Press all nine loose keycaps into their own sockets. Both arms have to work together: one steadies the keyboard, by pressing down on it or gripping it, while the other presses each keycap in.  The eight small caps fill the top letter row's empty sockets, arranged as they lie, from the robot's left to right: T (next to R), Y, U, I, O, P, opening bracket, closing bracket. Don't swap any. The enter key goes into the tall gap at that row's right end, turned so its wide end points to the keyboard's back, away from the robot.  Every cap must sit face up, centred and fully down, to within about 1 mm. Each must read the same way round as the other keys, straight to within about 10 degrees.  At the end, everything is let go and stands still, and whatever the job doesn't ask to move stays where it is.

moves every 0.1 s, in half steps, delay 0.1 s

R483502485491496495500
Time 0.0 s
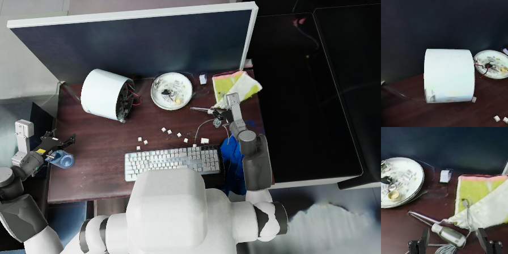C570 R525761373476558578596504527071e556756250 L372731334524559577595500470071e384733219

R467504473484490492500
R451496466485488491500
R452502459483488485500e630448571
R462506462486490487500e595456562
R456508453483490485500e569462560
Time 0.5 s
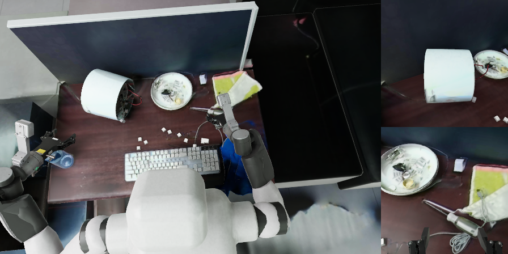C570 R516762366474567569595504532071e567752258 L372731334524559577595500470071e384733219

R449506452485488485500e536474559
R450498463491488489500
R448498463491490493500
R442500459489492494500e480502541
R438500457489492494500e548436599
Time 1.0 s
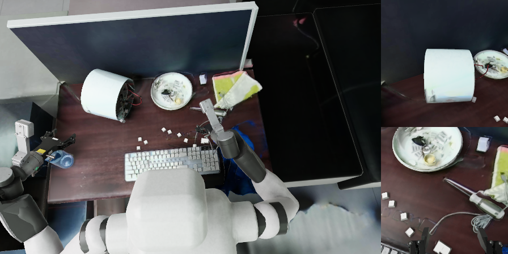C570 R504765354476579557592500539071e575746271 L372731334524559577595500470071e384733219

R462496477495494498500
R486496488499494487500
R456502467492492492500e541368633
R458500468494490485500
R482492493500494489500
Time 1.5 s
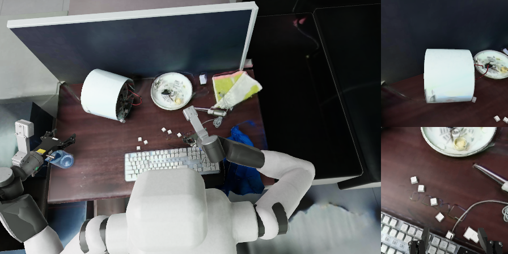C570 R492767344474584547590503544071e584728293 L372731334524559577595500470071e384733219

R473490492499494492500
R454502467489494494500e458422576
R450498469492490492500
R458496477494490492500
R461500475491492493500e450452545
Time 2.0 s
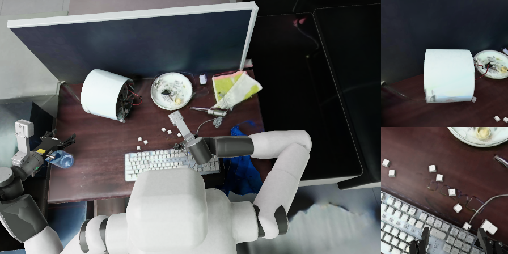C570 R481767335478590538587500550071e576708313 L372731334524559577595500470071e384733219

R466498482493494494500
R474496489496494495500
R484500492e477466518
R489500494497498497500e480456519
R490498496496496495500
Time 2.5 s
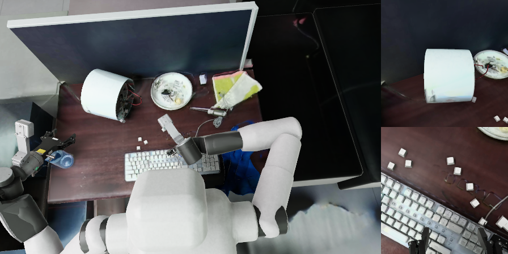C570 R475768330480593530584500554071e567700320 L372731334524559577595500470071e384733219

R485498495496496495500
R486500493495496498500e478466514
R486500493495496498500e479458513
R493498499498498494500
R490498498
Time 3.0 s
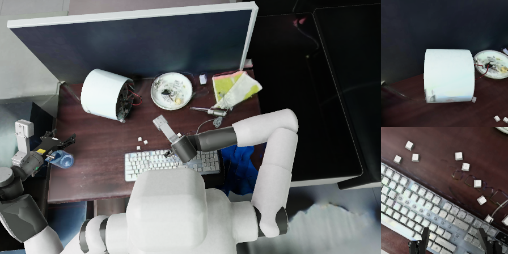C570 R472768328482595525582501557071e562693323 L372731334524559577595500470071e384733219

R496500500
Re496484502
Re499484503
hold
hold
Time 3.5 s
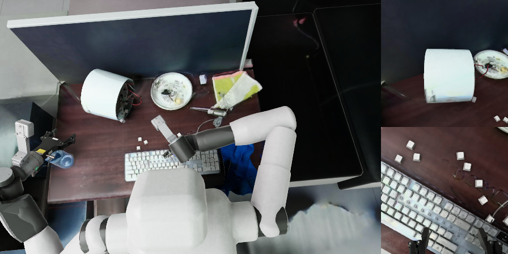C570 R471768327483595525582500557071e560690324 L372731334524559577595500470071e384733218

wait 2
L504512500498502501500e500500496
L516546497494508507500e506496484
L534592492489516511500e511492469
L558628482488522512500e518488455
L579652467485528511500e521482446
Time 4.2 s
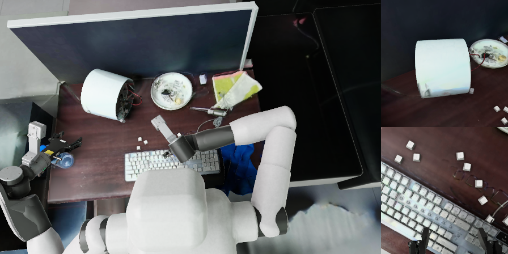C570 R471768328483595525582500557071e560690324 L376742334526563573592506462071e385731214

L602662448485532506500e523474442
L618656431489534500500e525470440
L629640415491534495500e525466442
L629614409493528490500e523464447
L618584414496522486500e520464455
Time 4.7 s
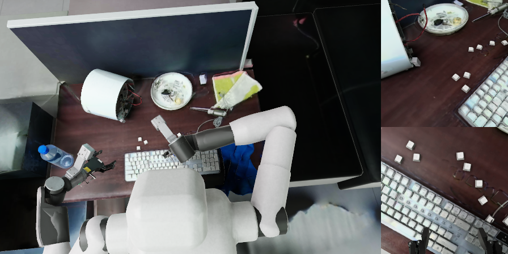C570 R471768328483595525582500557071e560690324 L403778320542569559578506437071e391725201

L595556427497516488500e516470465
L559532454499510492500e509482479
L526512480e505492491
L504504494
L499502498
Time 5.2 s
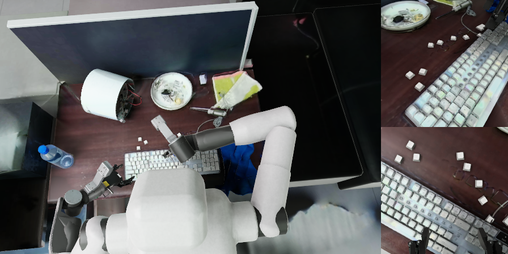C570 R471768328483595525582500557071e560690324 L419788308553566554571500429071e393720195

hold
hold
R486506502498484501460
R472514505498468501460
R460520513502464499467
R453526513502464499486
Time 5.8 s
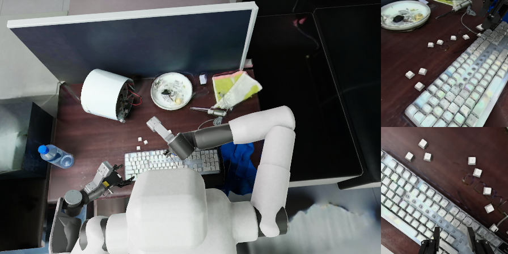C570 R468769328480596521575501566039e559690325 L419788308553566554571500430071e394720195

R444530511499464498495
R441534514499466498500
R463520509500480500500
R466522506499482498500
R447528509500472500500
